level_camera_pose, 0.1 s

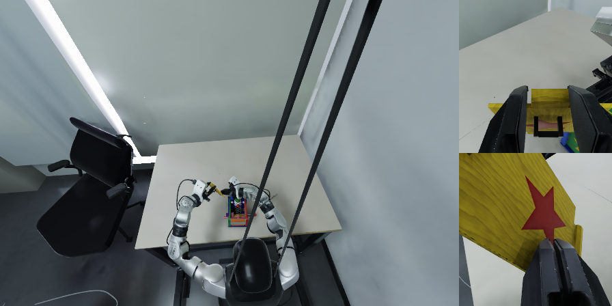R -55 891 480, -90 36 25, 38 33 87, 0. L -101 804 472, 58 29 77, 79 3 -61, 28. Camera 1094, -1 76 65, 100 2 0
R486723370410536525538533587000 L475701368558529577579503439028

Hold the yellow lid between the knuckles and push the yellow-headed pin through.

R486723369410535525537535586000 L475700368558527577579503439024
